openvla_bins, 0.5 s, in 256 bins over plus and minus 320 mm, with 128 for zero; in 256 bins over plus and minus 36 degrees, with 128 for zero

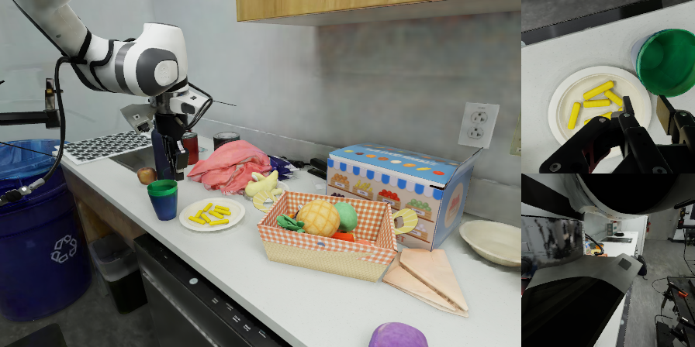R -214 -1 790, -5 88 47, -53 -43 73, 30. Camera 432, -3 -92 -38

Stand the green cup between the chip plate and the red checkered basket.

126 129 127 130 128 129 87
